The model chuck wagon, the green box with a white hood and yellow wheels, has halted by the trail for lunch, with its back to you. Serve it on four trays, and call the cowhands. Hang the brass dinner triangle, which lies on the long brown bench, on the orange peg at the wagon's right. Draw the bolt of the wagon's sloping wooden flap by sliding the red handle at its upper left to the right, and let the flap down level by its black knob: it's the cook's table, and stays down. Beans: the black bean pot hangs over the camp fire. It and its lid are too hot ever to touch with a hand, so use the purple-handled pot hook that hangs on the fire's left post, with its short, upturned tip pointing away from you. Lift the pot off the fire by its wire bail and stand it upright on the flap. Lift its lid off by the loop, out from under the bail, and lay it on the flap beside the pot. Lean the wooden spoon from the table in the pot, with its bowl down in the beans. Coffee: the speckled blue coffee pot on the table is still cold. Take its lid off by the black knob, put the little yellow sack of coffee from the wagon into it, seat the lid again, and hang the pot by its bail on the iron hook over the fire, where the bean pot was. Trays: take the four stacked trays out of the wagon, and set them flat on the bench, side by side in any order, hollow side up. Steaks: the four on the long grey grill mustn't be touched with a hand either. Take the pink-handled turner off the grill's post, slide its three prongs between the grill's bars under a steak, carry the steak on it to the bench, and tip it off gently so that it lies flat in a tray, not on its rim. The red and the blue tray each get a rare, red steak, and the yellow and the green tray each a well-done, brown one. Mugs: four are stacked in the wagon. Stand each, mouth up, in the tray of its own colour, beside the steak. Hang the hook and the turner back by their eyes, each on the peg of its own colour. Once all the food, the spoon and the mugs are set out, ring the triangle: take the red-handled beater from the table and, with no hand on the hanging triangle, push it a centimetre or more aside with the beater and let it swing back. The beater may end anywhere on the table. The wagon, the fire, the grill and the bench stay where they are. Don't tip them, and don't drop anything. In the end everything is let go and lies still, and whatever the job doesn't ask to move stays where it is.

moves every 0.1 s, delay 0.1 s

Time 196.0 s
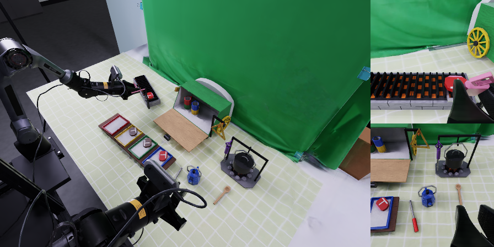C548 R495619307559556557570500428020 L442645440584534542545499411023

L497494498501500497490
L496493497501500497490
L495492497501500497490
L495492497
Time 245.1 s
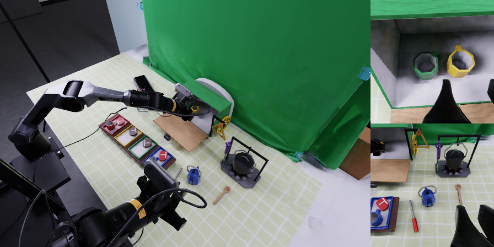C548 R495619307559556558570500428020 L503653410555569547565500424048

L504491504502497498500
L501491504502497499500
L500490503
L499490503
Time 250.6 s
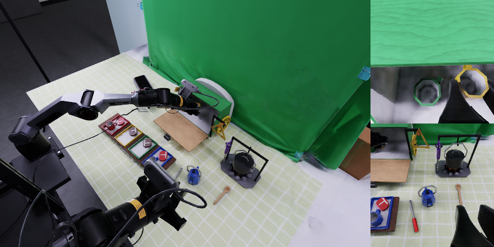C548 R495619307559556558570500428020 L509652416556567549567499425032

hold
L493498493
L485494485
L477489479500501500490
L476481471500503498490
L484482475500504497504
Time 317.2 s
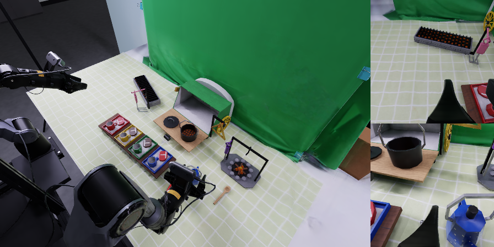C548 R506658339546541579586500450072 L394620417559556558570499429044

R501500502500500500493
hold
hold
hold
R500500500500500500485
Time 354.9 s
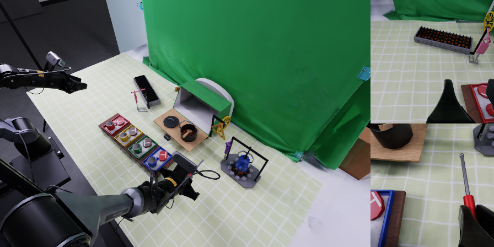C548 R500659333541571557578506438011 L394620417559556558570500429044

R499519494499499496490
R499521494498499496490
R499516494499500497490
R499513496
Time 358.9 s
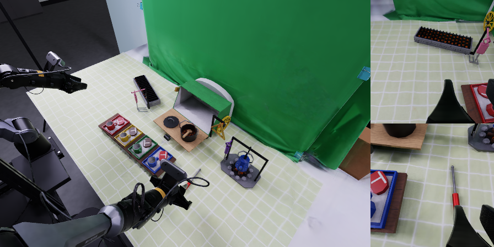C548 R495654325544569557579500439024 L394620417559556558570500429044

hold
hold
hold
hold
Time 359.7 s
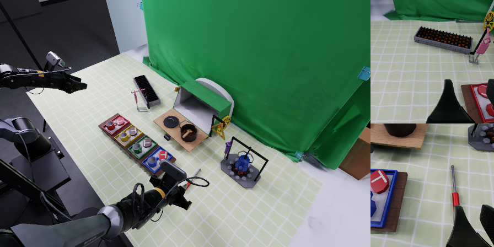C548 R495654325544569557580500439024 L394620417559556558570500429044

hold
hold
hold
hold
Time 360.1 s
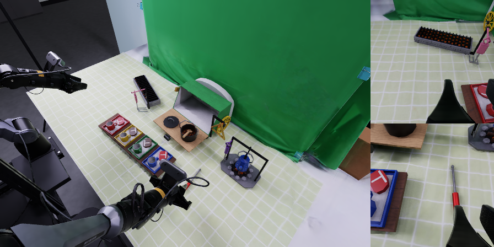C548 R495654325544569557580500439024 L394620417559556558570500429044

hold
hold
hold
hold
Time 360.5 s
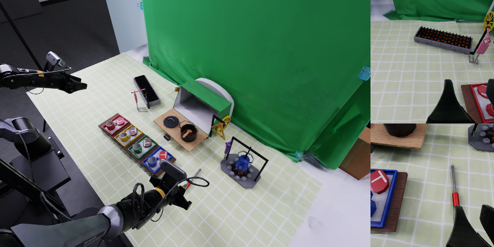C548 R495654325544569557580500439024 L394620417559556558570500429044

done
